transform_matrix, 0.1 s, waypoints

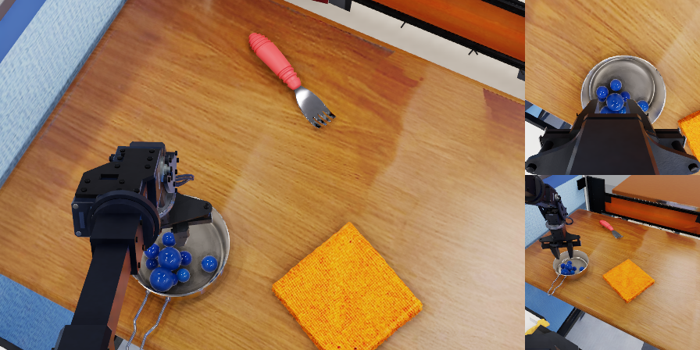R 247 133 63, 2 3 -100, 58 -81 -1, 28. Camera 58 -77 779, 37 20 -91, 47 -88 0
matrix: 0.813 0.581 0.025 0.247 0.580 -0.814 0.029 0.133 0.037 -0.009 -0.999 0.063; gripper: 0.028

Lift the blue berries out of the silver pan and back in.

matrix: 0.809 0.588 0.011 0.243 0.588 -0.809 0.012 0.131 0.016 -0.003 -1.000 0.057
